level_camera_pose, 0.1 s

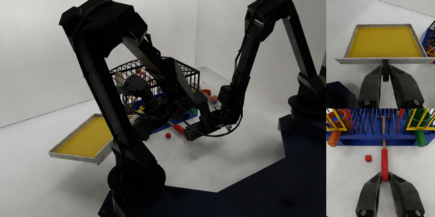R 88 642 942, -46 66 59, 80 2 61, 15. L -89 499 728, -67 68 30, 40 0 91, 12. Camera 668, 0 50 87, 100 0 0
R522660486454566559580502561015 L478625432433568530540500591012

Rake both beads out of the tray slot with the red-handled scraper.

R522661487455566560581502559000 L478625432433568530540500592000
